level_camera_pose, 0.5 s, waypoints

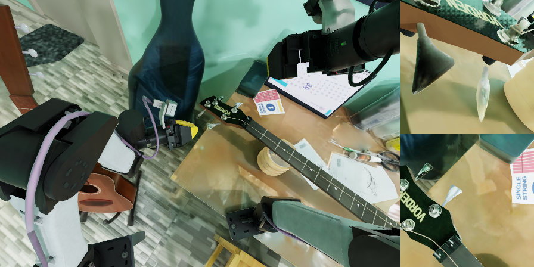R 221 255 271, -10 87 48, 98 0 21, 94. L 29 504 242, 95 9 31, 28 -72 -64, 25. Camera 564, 10 91 41, 99 -10 0
R555564318490587548598500521094 L507626311595509531528428436025

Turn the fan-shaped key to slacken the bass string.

L511624311593505536528429435018
